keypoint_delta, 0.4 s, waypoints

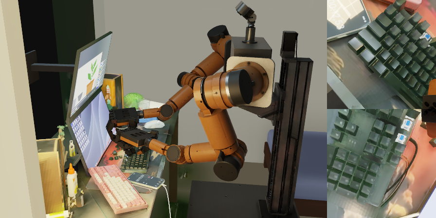R -246 839 1805, -6 99 -13, 92 0 -39, 32, tips -97 -78 145, -91 -109 150, -68 -126 145, -37 -90 42, -19 -109 34. L -150 840 1658, -8 98 18, -99 -10 9, 16, tips -97 83 140, -83 95 136, -59 110 132, -37 91 43, -18 109 35. Camera 873, 0 34 94, 100 0 0

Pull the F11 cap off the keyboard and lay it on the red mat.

R506490479570504475565479499t500500500i500499501m500500500r500500501l500500500 L500500500504500499496499500t500500500i500500501m500500500r500500499l500500499
